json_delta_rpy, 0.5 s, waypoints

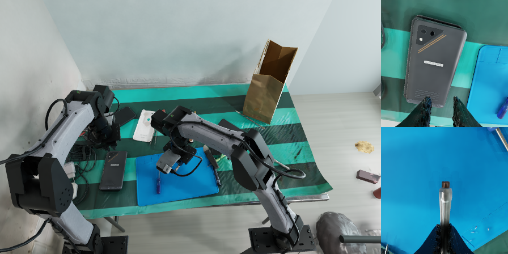R 272 19 64, -8 0 -100, 63 78 -5, 8. L 308 261 135, -2 0 -100, 16 -99 0, 21. Camera -109 5 864, 56 -3 -83, -6 -100 0

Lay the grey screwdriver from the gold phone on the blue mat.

{"right": {"position": {"x": -56.6, "y": 6.8, "z": 0.3}, "rotation": {"roll": 5.8, "pitch": 4.0, "yaw": 26.3}, "grip": 0.00}, "left": {"position": {"x": -0.1, "y": 0.0, "z": 0.0}, "rotation": {"roll": 0.0, "pitch": 0.1, "yaw": 0.0}, "grip": 0.22}}
